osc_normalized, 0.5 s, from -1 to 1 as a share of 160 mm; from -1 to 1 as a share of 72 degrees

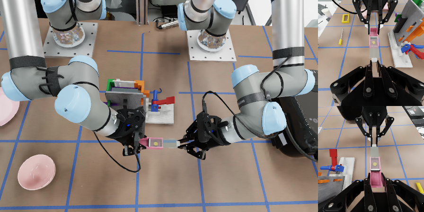R 604 11 146, 3 50 -87, 100 -5 1, 36. L 609 147 137, -3 -64 -77, -100 4 0, 17. Camera 826 17 823, -47 7 -88, 2 100 7

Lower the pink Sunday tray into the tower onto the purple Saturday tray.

[0.000, 0.000, 0.000, 0.000, 0.000, 0.000, 1.00, -0.007, -0.175, 0.000, 0.000, 0.000, 0.000, 1.00]
